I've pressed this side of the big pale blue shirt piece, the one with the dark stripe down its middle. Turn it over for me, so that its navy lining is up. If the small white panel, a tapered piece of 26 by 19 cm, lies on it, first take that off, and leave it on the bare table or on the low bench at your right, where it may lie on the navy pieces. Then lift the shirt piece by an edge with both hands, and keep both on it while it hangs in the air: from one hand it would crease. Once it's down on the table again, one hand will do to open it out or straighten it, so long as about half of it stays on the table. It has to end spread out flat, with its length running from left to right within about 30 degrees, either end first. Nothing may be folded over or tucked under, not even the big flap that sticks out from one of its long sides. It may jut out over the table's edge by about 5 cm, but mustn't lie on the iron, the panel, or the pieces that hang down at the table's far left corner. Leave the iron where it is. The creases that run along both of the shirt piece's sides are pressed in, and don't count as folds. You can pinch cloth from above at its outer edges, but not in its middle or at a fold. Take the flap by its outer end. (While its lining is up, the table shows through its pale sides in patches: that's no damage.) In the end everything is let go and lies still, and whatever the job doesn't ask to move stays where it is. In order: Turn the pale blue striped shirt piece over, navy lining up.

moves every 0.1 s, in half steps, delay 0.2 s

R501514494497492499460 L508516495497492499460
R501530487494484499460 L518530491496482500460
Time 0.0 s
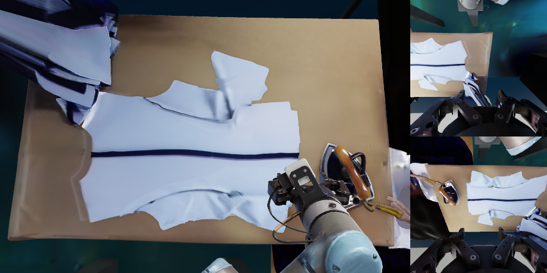C580 R552704264499588548400499500087 L372702262501588547400500503087

R504558476490468499460 L533560482490466499460
R505582466486454500490 L548586475486452500490
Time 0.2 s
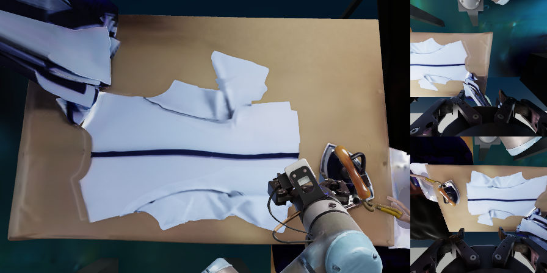C580 R552705263499588547400500499087 L373703262501589546400500502087

R506616454479434497460 L569620464479434497460
R509642443475420494474 L585646454475418494474
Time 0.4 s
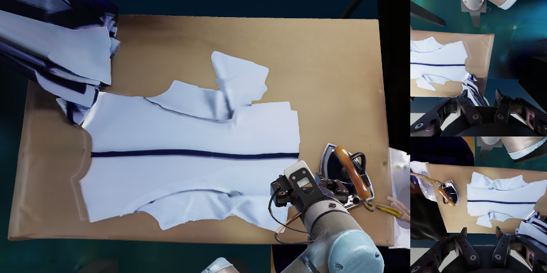C580 R552708262497589546400500493069 L375706261498589545400500496068

R511662434473410491488 L596666450473406491487
R512674429471402487488 L603678445472400489488
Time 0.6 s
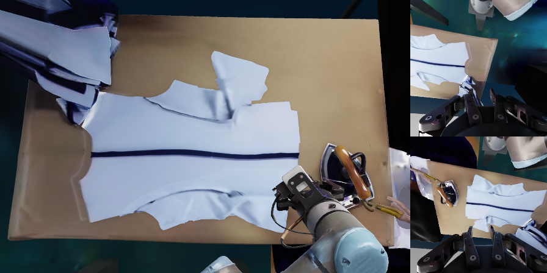C580 R553716259491591540403500477047 L380715259493592539402500480047

R513678426473400484495 L608686442473396486500
R514682425474398481500 L609688441473394484500
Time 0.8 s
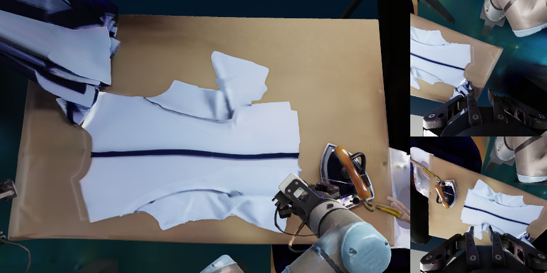C580 R553723256487593534407500463038 L384722257489594533406501466036

R514682425476398480500 L611690440476394480500
R516682424478396476500 L613690439477394479500
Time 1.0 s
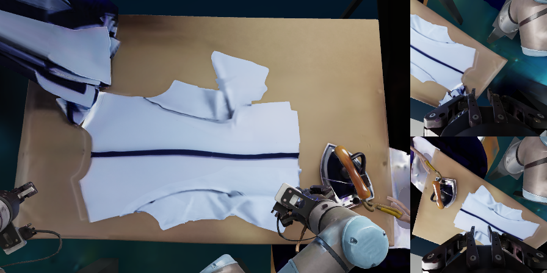C580 R554734252484595525417501445035 L391733254485596525416501446034

R516682424481396474500 L613690439480394475500
R516684424483396473500 L613690439483394473500
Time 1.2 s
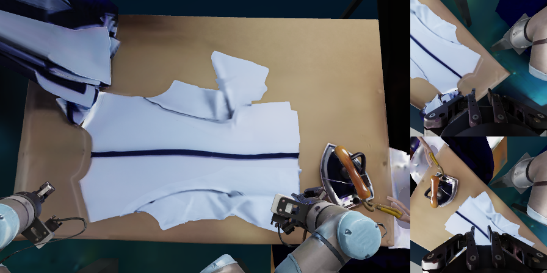C580 R555745247484597517430501428035 L398745250485598516430501429035

R516690424486400471500 L612694442486398473500
R517696426489402471500 L612698442490402473500
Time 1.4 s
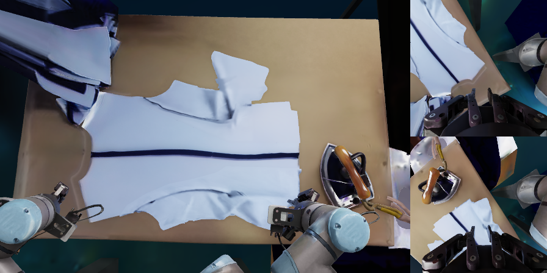C580 R556756243486599510447501415035 L404756247487599509447501415035

R515692434492422476500 L598692449493422478500
R511686441496442482500 L585684454495442484500
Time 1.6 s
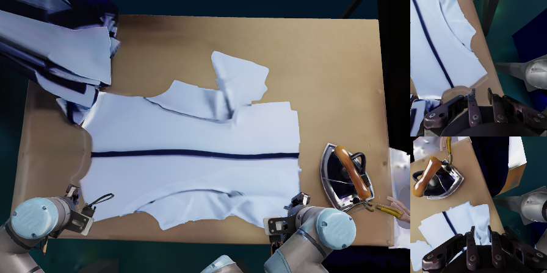C580 R557768238491599504467501406035 L411768243492600504467501406035

R508664453497462488500 L566662461497464488500
R506646461499478494500 L554644469499480494500
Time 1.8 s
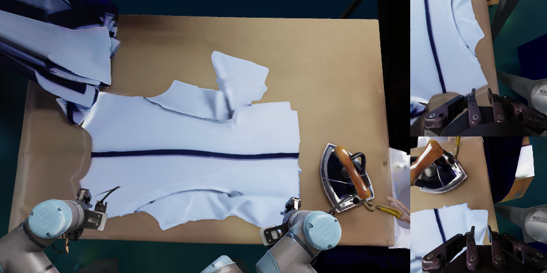C580 R558779234496600501485500401035 L418780240496600501485501401035

R503618470500488496500 L539616476498490497500
R502594477 L529594482
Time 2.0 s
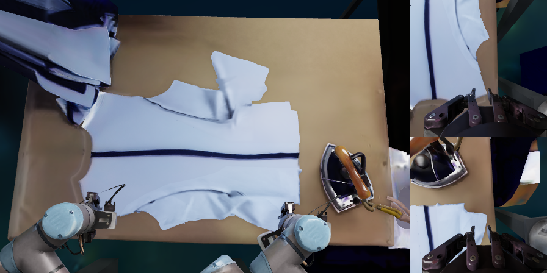C580 R559790231499600500494500400035 L422790238499600500494500400035

R502564485 L519564488
R501538490 L512540493
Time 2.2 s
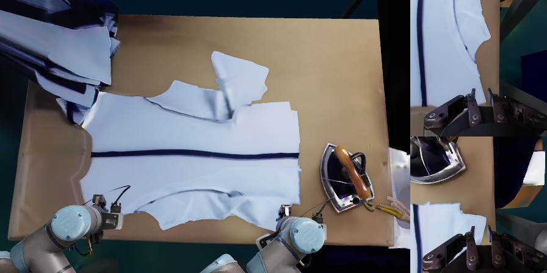C580 R559799229500600500497500400035 L426799236500600500496500400035

R501520494 L507522496
R501510497 L503510498
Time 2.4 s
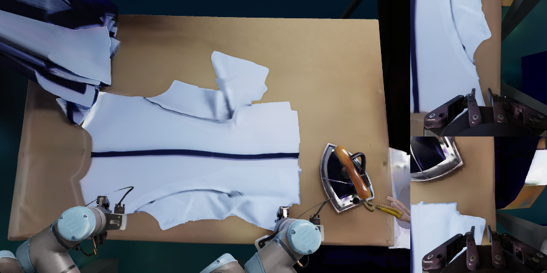C580 R559802228500600500497500400035 L426802236500600500497500400035

R499504498 L502506499
hold
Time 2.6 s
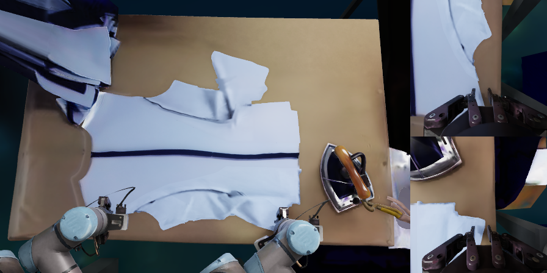C580 R559804228500600500498500400035 L427804236500600500497500400035

hold
hold
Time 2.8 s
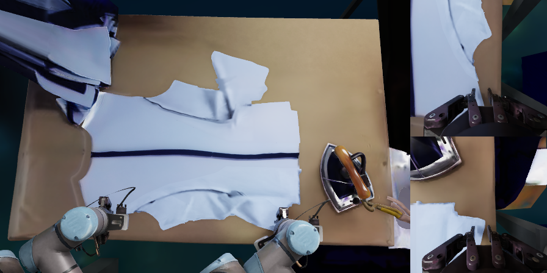C580 R559804228500600500498500400035 L427804236500600499497499400035

hold
hold
